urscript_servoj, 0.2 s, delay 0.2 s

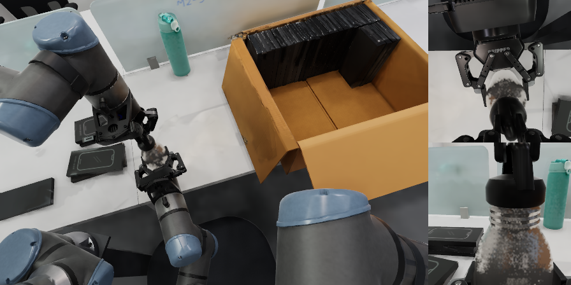R joints 2 -147 -89 38 34 14, 327 287 128, 81 56 -17, 57 -82 1, 72. L joints -100 -71 -119 -80 90 142, 319 280 244, 1 0 -100, -45 89 -1, 19. Camera 71 -12 757, 45 18 -88, 20 -97 -10
servoj([0.0339, -2.5679, -1.5534, 0.6708, 0.5965, 0.2490]) # right
rq_move(44) # right
servoj([-1.7518, -1.2371, -2.0693, -1.3987, 1.5681, 2.4856]) # left
rq_move(199) # left

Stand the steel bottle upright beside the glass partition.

rq_move(160) # right
servoj([-1.7584, -1.2425, -2.0702, -1.3956, 1.5762, 2.5144]) # left
rq_move(254) # left
